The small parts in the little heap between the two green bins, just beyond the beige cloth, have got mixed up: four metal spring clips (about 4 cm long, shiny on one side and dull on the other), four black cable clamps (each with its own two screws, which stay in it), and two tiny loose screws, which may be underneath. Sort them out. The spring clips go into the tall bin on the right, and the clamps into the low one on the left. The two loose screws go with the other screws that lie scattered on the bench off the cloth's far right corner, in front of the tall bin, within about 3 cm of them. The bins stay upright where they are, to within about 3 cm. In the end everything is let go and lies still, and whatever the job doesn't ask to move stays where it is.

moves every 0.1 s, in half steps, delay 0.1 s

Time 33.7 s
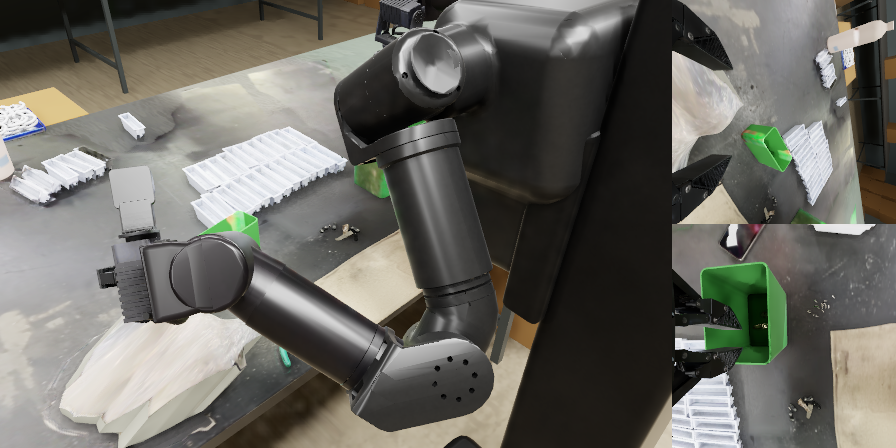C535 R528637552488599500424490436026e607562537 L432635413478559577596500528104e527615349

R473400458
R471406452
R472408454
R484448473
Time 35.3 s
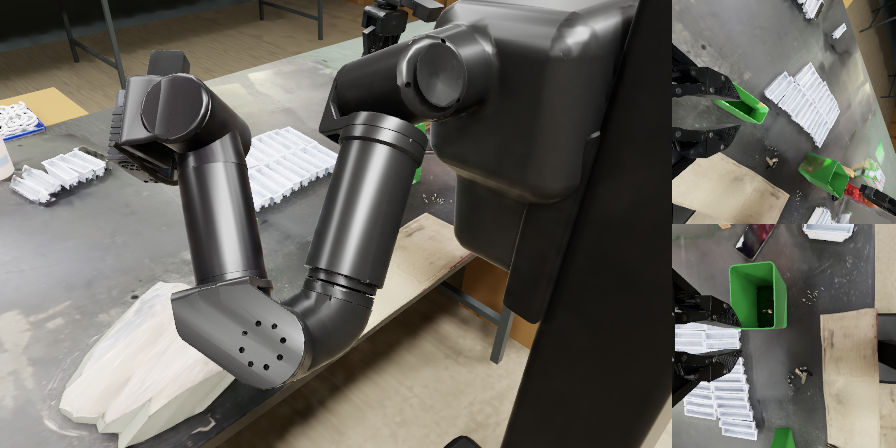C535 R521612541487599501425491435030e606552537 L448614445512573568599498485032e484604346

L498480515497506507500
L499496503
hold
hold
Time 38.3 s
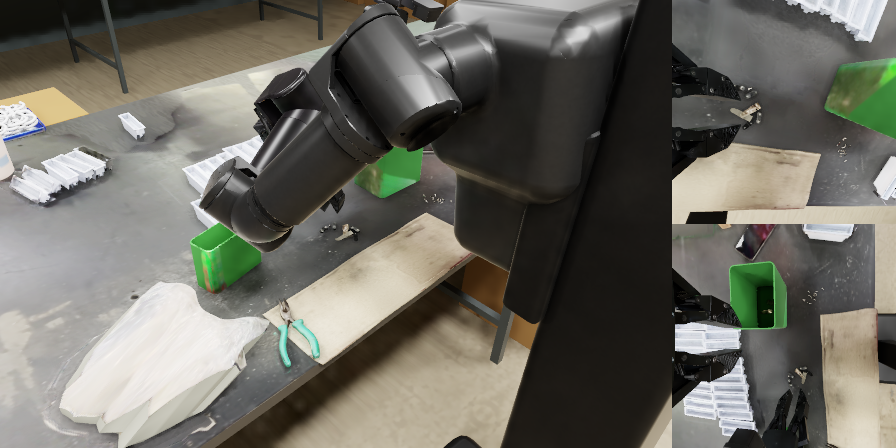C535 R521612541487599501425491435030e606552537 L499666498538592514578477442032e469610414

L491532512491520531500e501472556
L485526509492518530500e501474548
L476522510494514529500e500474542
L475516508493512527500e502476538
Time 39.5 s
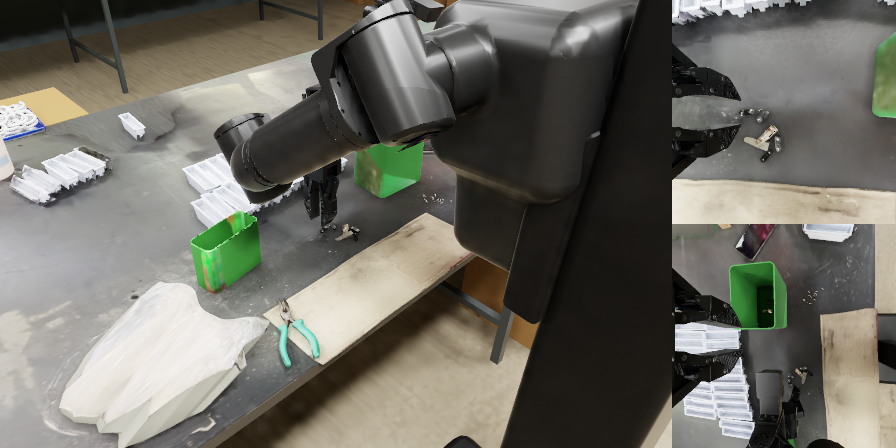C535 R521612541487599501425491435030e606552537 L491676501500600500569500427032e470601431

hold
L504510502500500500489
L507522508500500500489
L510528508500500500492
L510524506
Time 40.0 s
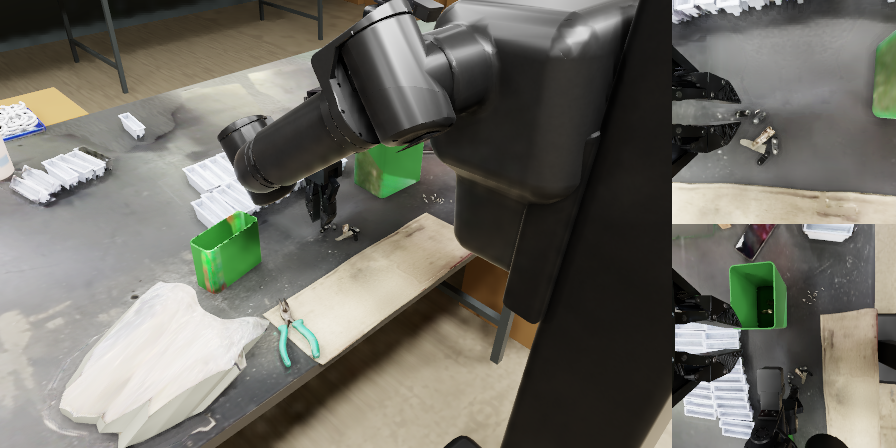C535 R521612541487599501425491435030e606552537 L491678502499600500568500427023e471602431

L505524501
L503526501
L503518498499498498478e513518490
L503506498499500498478e509514492
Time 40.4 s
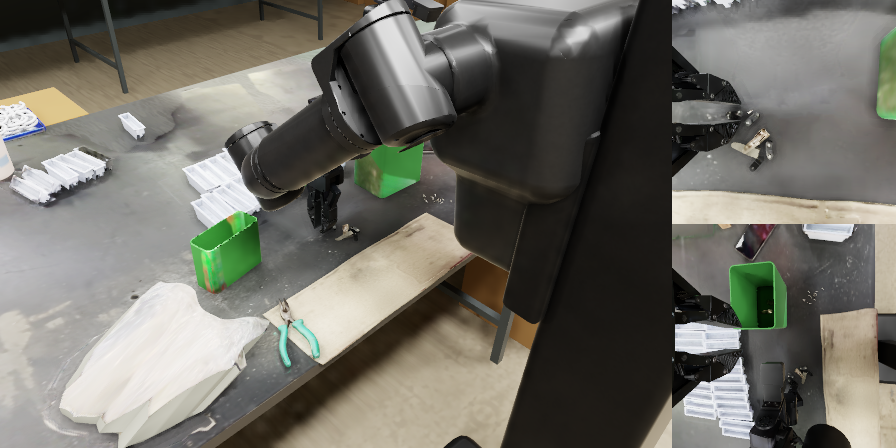C535 R521612541487599501425491435030e606552537 L492683503499600500568500427018e474604431

L505504497501500497486
L502502496500500500493
L501502497500500500493
L501502497500500500493
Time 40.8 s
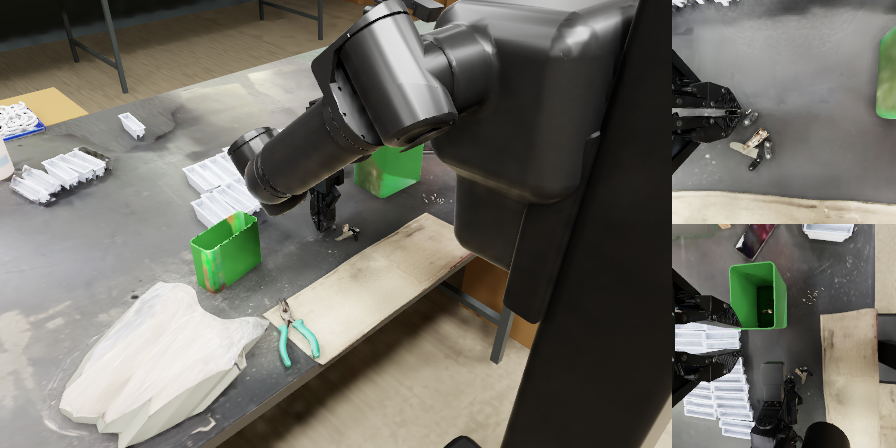C535 R521612541487599501425491435030e606552537 L492683503500600500568500427007e474606430

L492478491499504498493
L484452484500510500493
L454440478502522503493
L436444466502532503493
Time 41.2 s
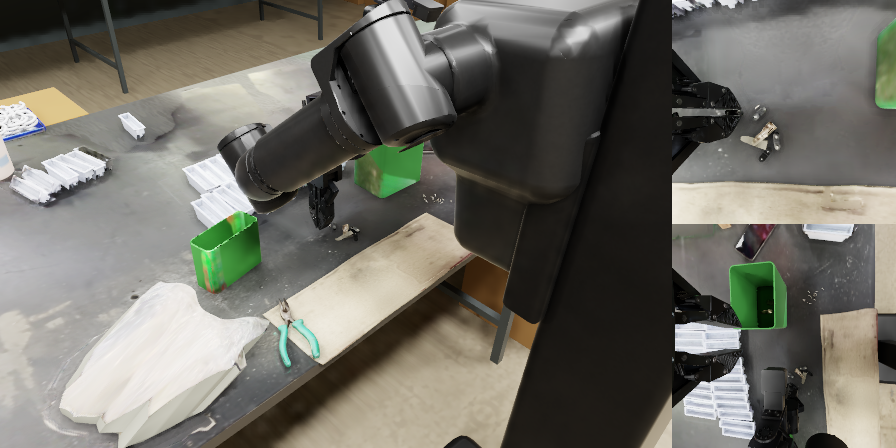C535 R521612541487599501425491435030e606552537 L491678500501600499564499423007e470603428

L449468477501518502493
L477488493
L498496501
L499496503
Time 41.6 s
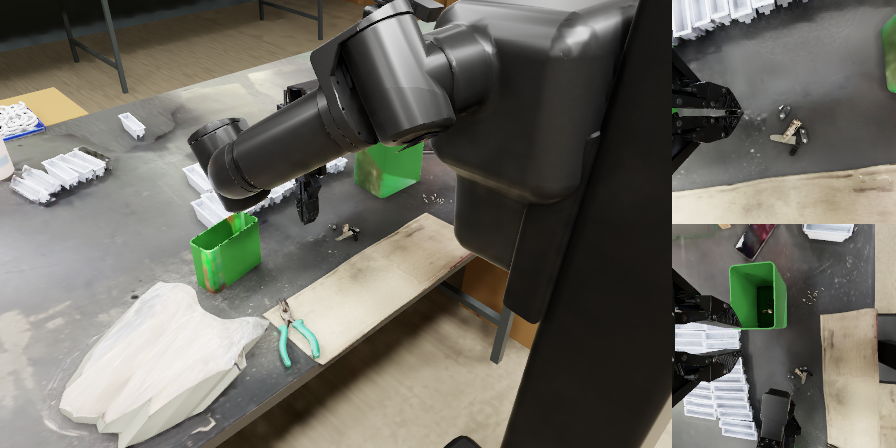C535 R521612541487599501425491435030e606552537 L484673496500600500555499416007e462598422

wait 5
L489488493500516500493
L477478486500532500493
L465472481501534502493
L465470481501532502493
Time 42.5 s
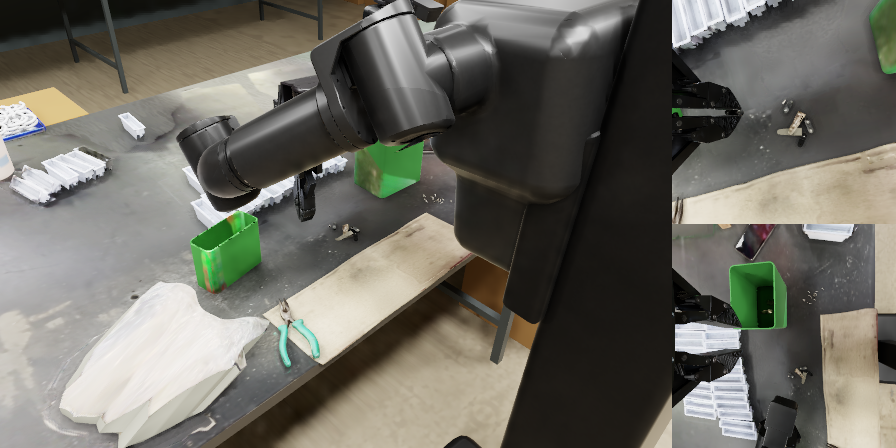C535 R521612541487599501425491435030e606552537 L482669495500600500541500409007e458596418

L465470481500534500493
L465470481500534500493e464454468
L464470482501532502493e465452469
L460470484502534503493
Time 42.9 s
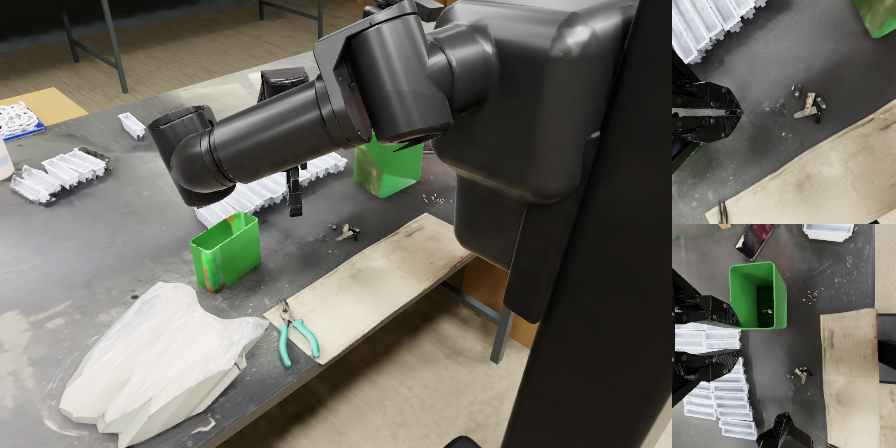C535 R521612541487599501425491435030e606552537 L477664491501600500516500401007e451589411

L462470483501534502493
L464472482500534500493
L465470484501532502493
L463470485501532502493
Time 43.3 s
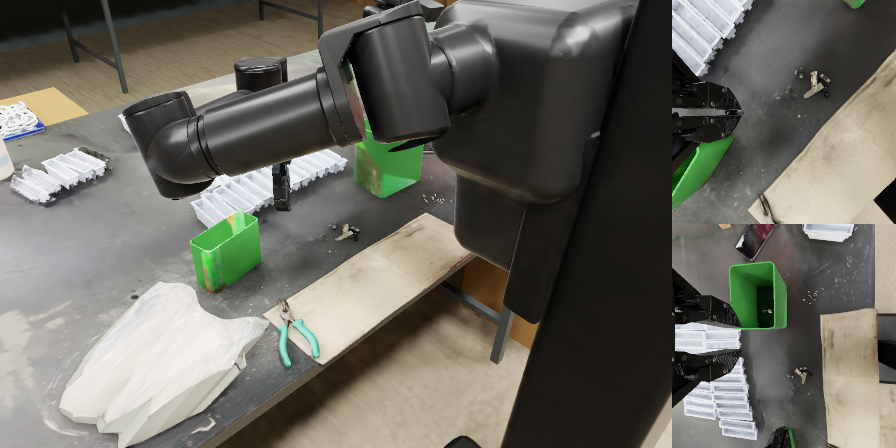C535 R521612541487599501425491435030e606552537 L471658487501600500488500401007e447581405

L465470484499534503493
L462472483499532503493
L453464477500532500493
L441458468500532500493
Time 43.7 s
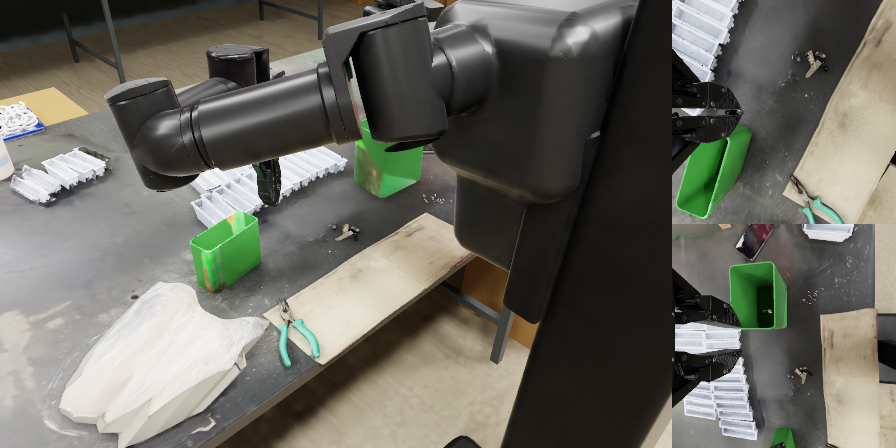C535 R521612541487599501425491435030e606552537 L465652483500600500462500407007e444576401

L427450464501528502493
L425450461501526502493
L452468478501514502493e494468482
L481488495e497482495
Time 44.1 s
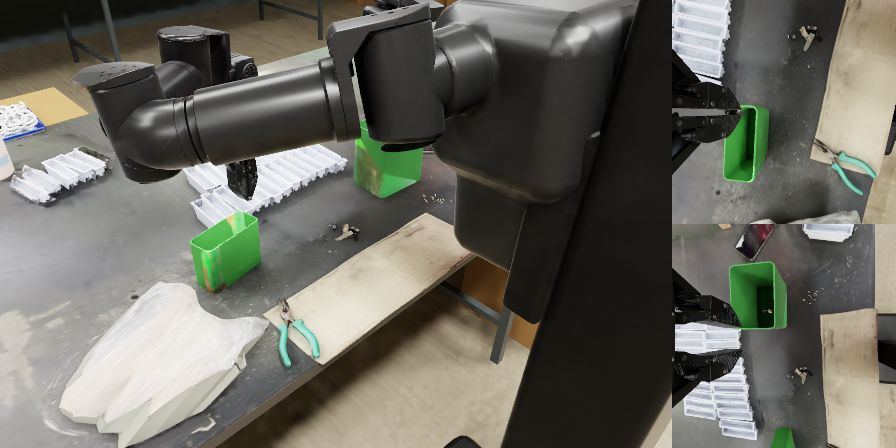C535 R521612541487599501425491435030e606552537 L453643476500600500443500418007e442570396

hold
hold
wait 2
L499514498
L497524495
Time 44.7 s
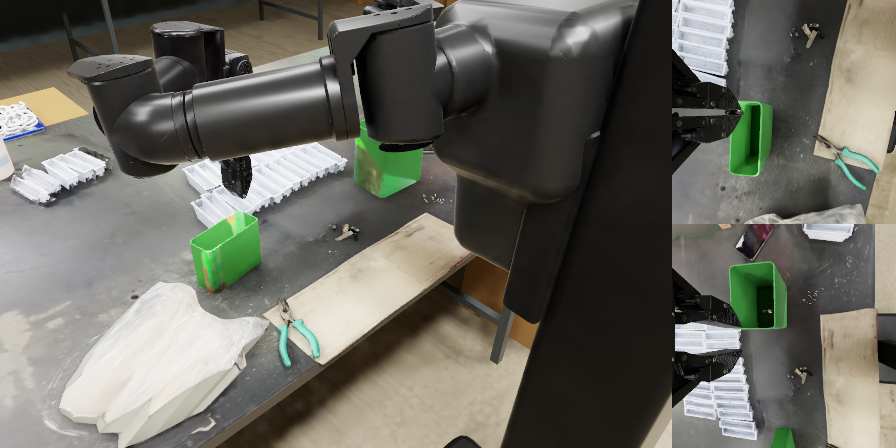C535 R521612541487599501425491435030e606552537 L452643476500600500443500418007e442568395

L495532491
L495532491
L497532490
L498532492
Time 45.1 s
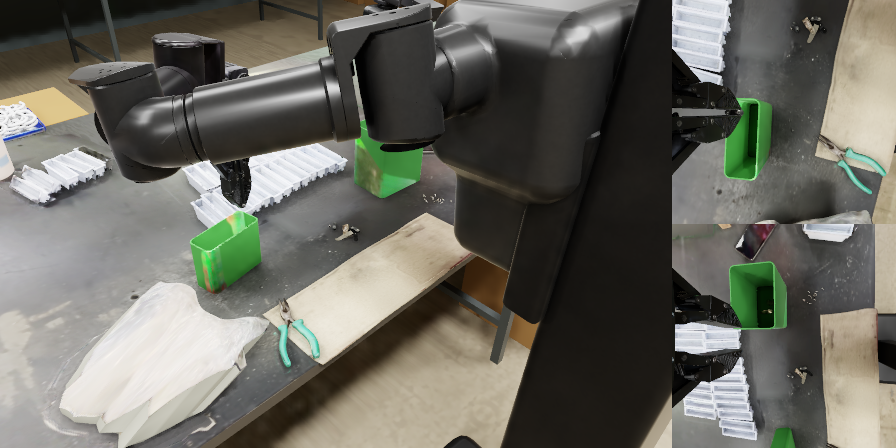C535 R521612541487599501425491435030e606552537 L451648475500600500443500418007e442569395

L495532491
L498530492
L499522494
L499524494
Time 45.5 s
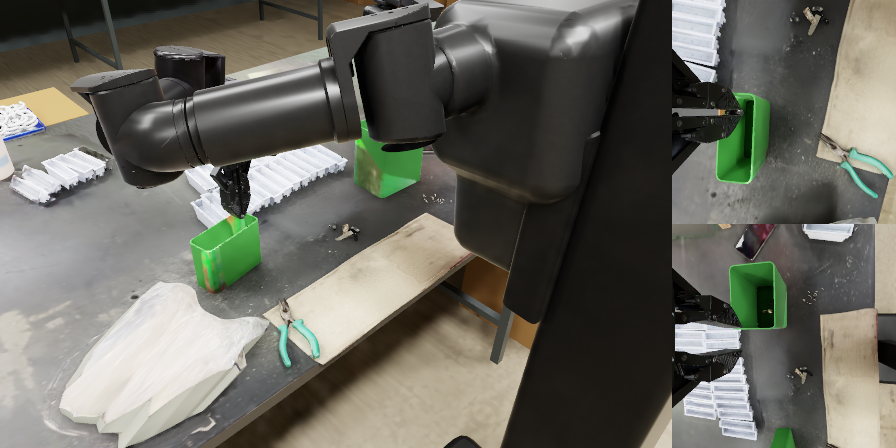C535 R521612541487599501425491435030e606552537 L450654474500600500443500418007e442571394

L497528495
L498532492
L498530492
L498530492
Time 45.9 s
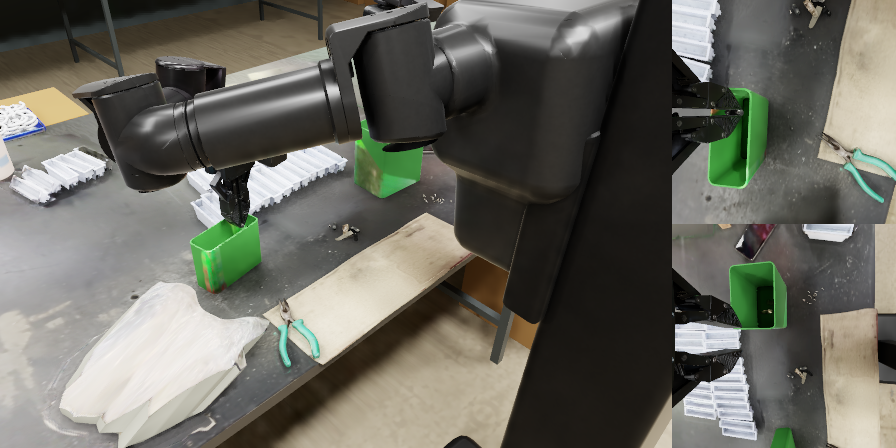C535 R521612541487599501425491435030e606552537 L450659473500600500443500418007e443572394

L498532492
L498532492
L498532492
L499522494
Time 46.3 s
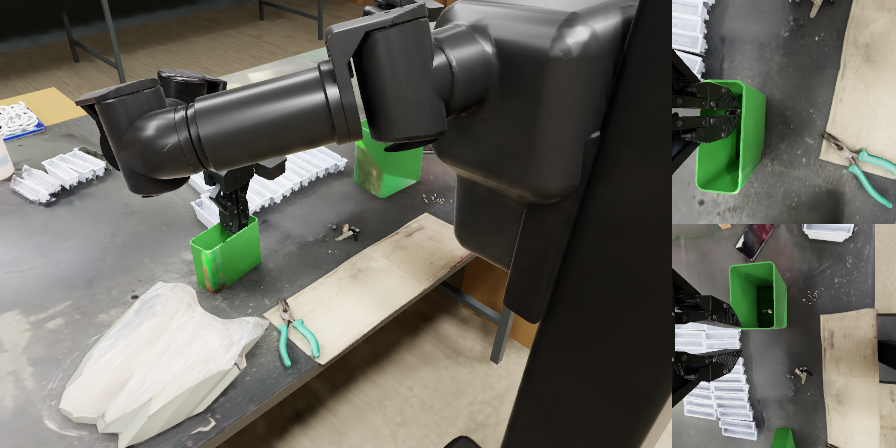C535 R521612541487599501425491435030e606552537 L449665472500600500443500418007e443574395

L499522494
L497528495
L498532492
L499532491
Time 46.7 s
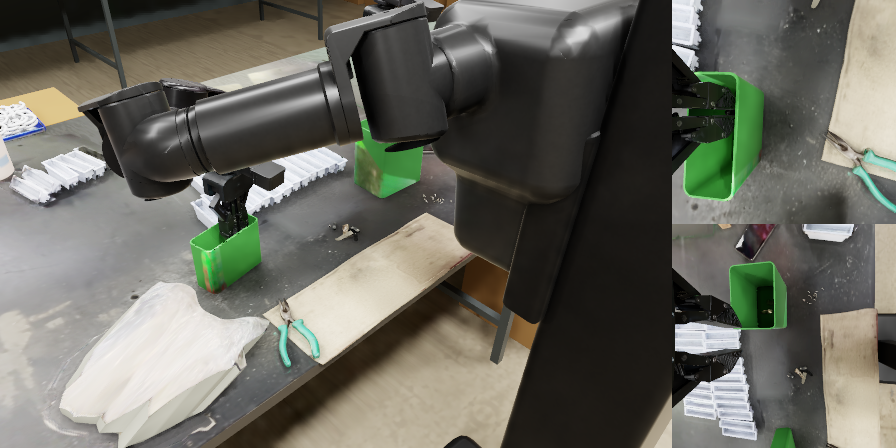C535 R521612541487599501425491435030e606552537 L448669471500600500443500418007e444576395

L499532491
L498532492
L498532492
L499526494
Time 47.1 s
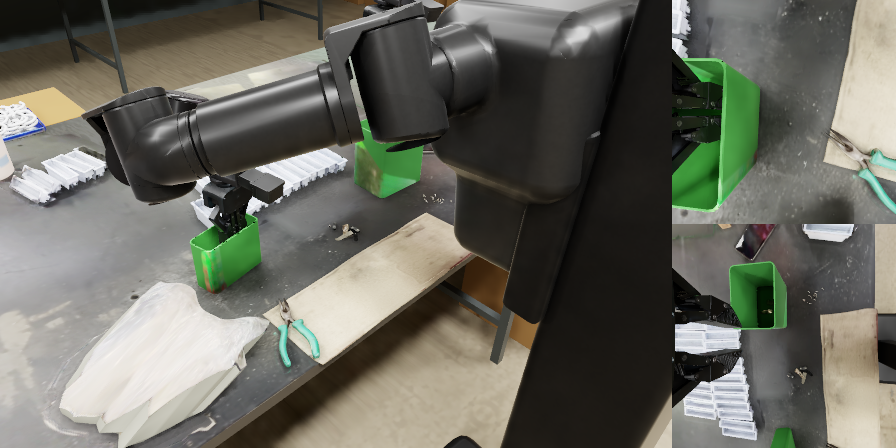C535 R521612541487599501425491435030e606552537 L447675470500600500443500418007e444577395

L501512495499500498514
L502502499500500500512
L500498500500500500510
L499496498
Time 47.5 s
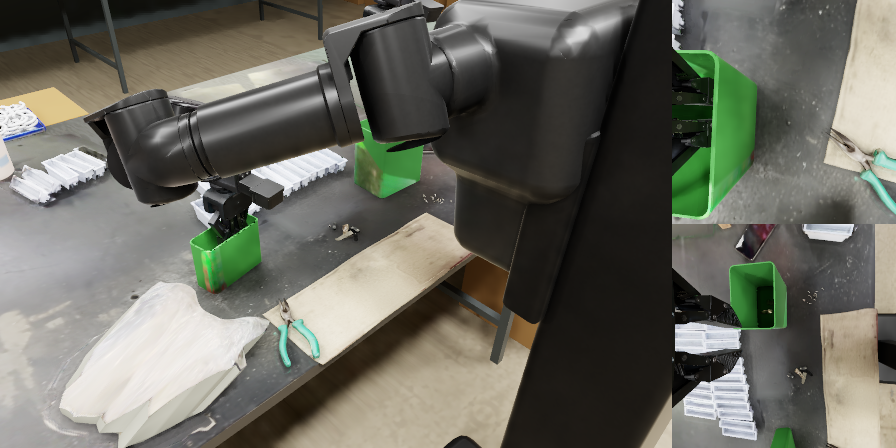C535 R521612541487599501425491435030e606552537 L448677469500600500443500418016e444578396

L498460501
L500426504
L497404511
L496400509
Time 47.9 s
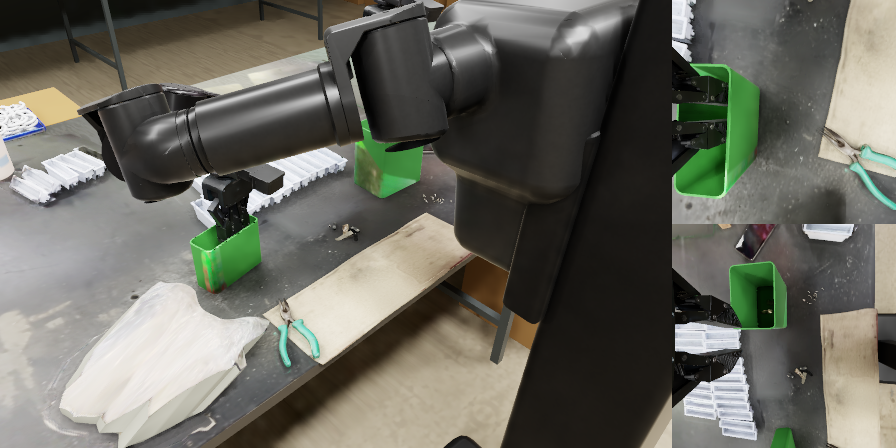C535 R521612541487599501425491435030e606552537 L448668469501600499443500418018e443575394

L509404515501504502512
L524412521503508501513
L550426529503518501510
L565438531501524502500
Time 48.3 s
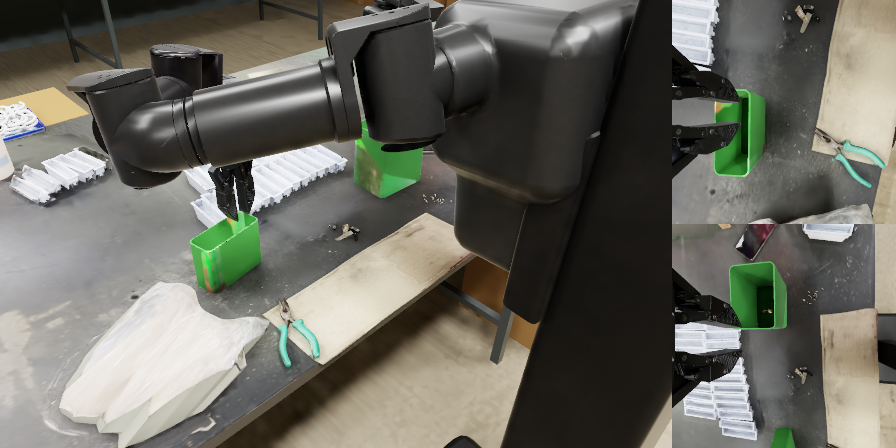C535 R521612541487599501425491435030e606552537 L452650472501600499439500421028e442570394

L574446535503526501500
L572450534503526501500
L543470521501514502500
L515488510
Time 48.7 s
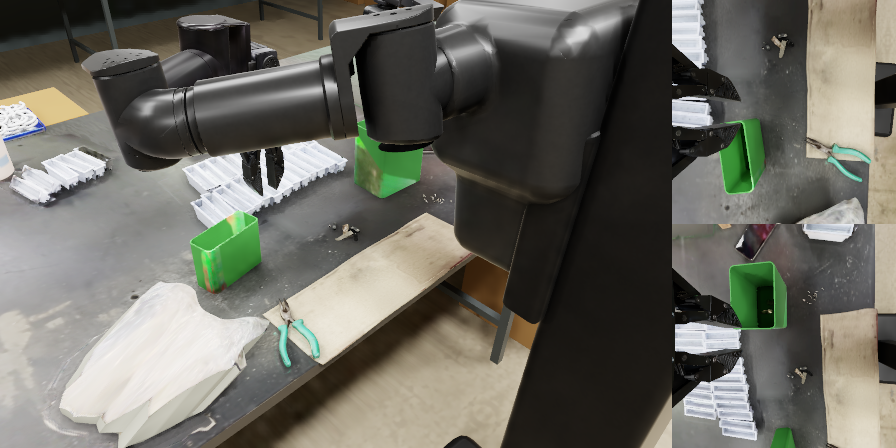C535 R521612541487599501425491435030e606552537 L466640477500600500427500432030e442568400

hold
hold
hold
L507508508500504500500e501504509
L528532528502516499500e508516537
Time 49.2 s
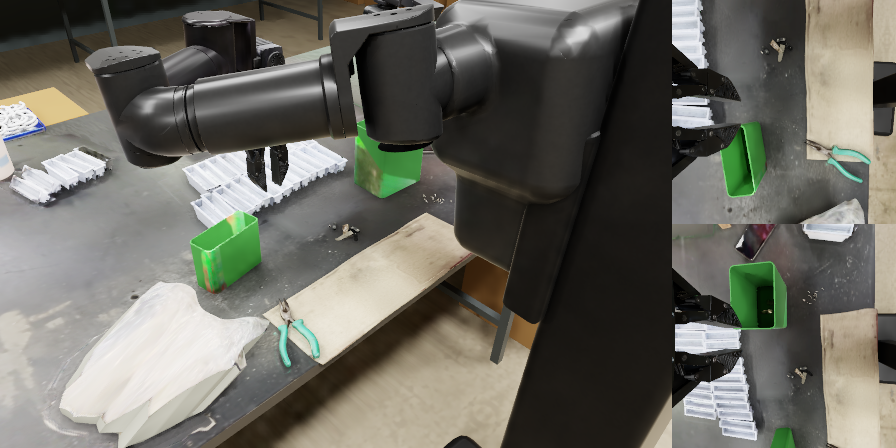C535 R521612541487599501425491435030e606552537 L467639478500600500426500433030e443568402

L559566549502530499500e519530570
L593594559500542500500e533544599
L621608558499550498500e550552615
L638610548496554498500e564554615
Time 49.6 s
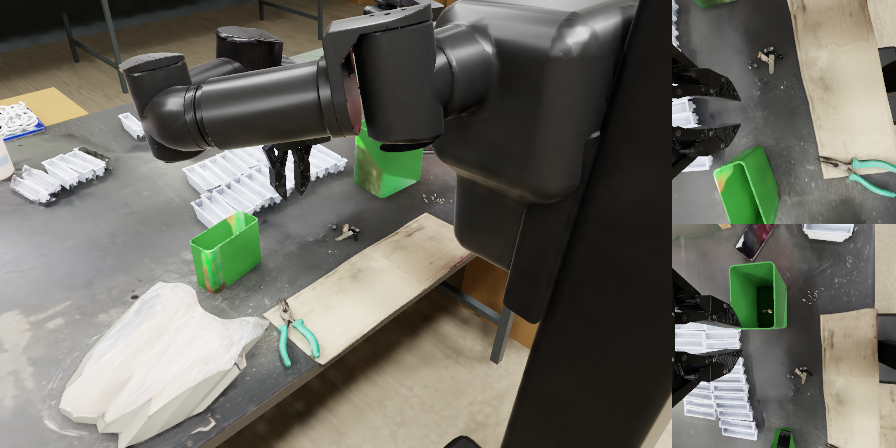C535 R521612541487599501425491435030e606552537 L479653489499600502412500452030e447574416

L642604534497554499500e576552608
L633590521497550499500e578546591
L609568507495540499500e567536569
L571542502497524499500e546522542
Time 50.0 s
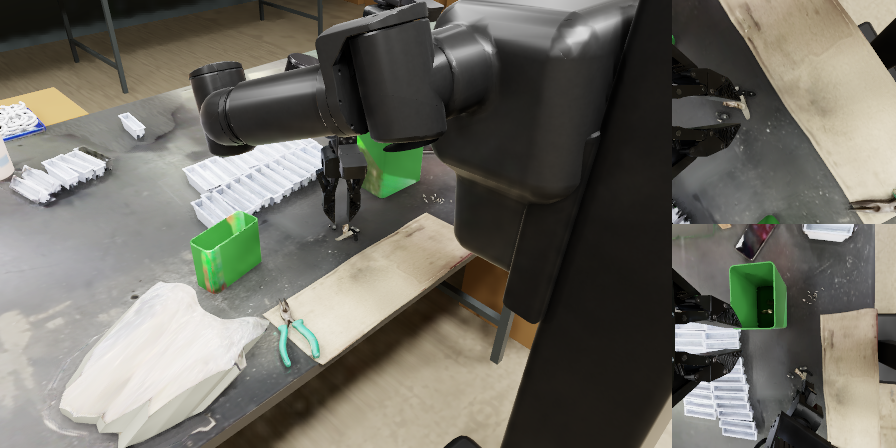C535 R521612541487599501425491435030e606552537 L505672495500600501401500486030e460583435

L531518500500510500500e519508517
L506504499
hold
hold
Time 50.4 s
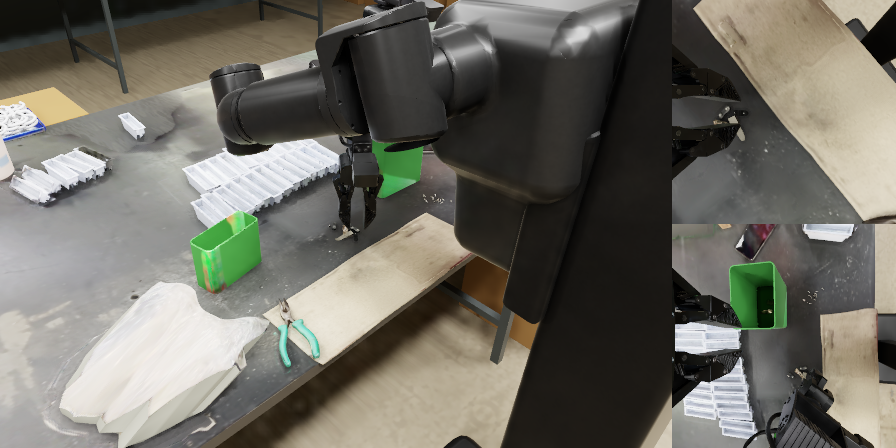C535 R521612541487599501425491435030e606552537 L511676495500600501400500493030e465585439

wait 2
L500512493499500498488
L500522488499500498488
L497530483498500501491
L498526485
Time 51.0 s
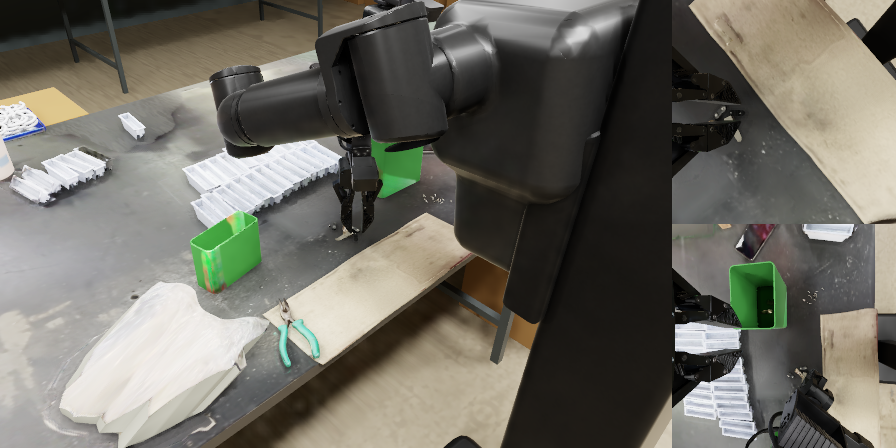C535 R521612541487599501425491435030e606552537 L511678494500600500400500494021e465586439

L501524490
L501526497
L502518499500498500488
L502508499500498500488
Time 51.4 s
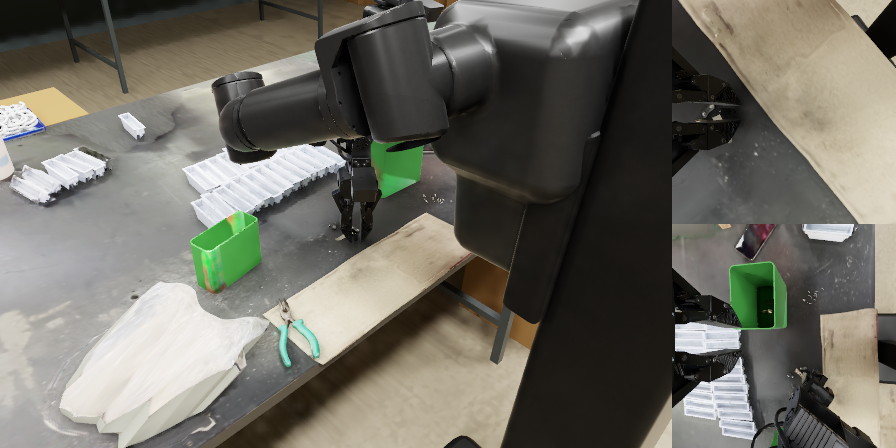C535 R521612541487599501425491435030e606552537 L510683493500600500400500493018e466588438

L502502499500500500492
hold
hold
hold
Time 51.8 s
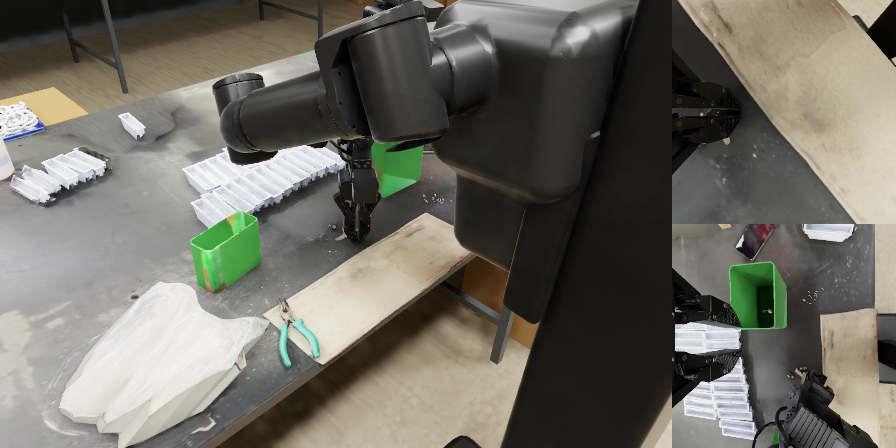C535 R521612541487599501425491435030e606552537 L511683493500600500400500493008e466588438

hold
L499500498500500500492
L499500498500500500492
L493478500500498500493
L485454502500494500493
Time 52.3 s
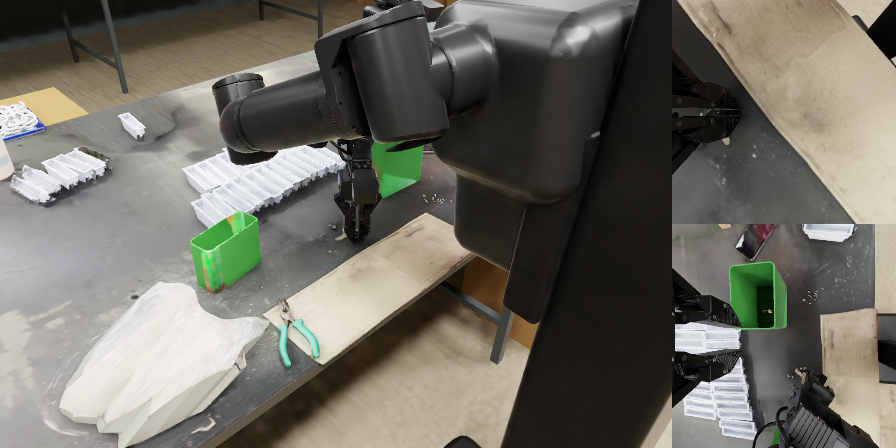C535 R521612541487599501425491435030e606552537 L511683492500600500400500493007e465588438

L453442512502482499493
L425444515502472499493
L409444512501468502493
L412444513501470502493
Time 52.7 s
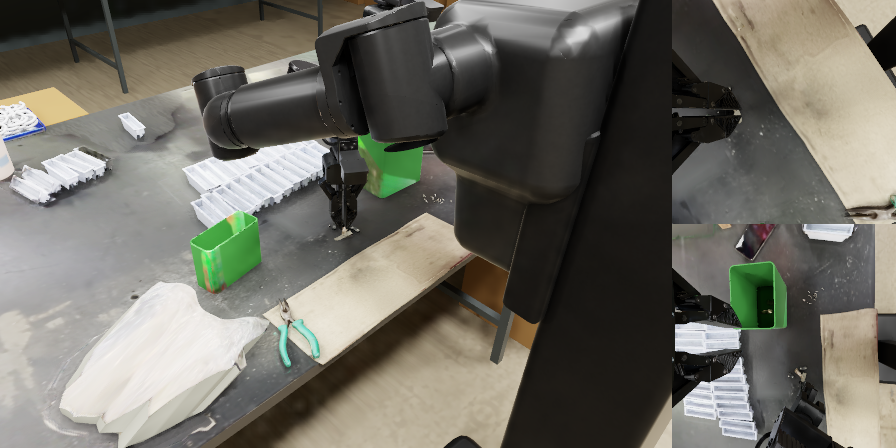C535 R521612541487599501425491435030e606552537 L501673493501600499402500479007e459583434

L418446514501470502493
L418448514501470502493
L451468508503484501493
L480488505503494501493
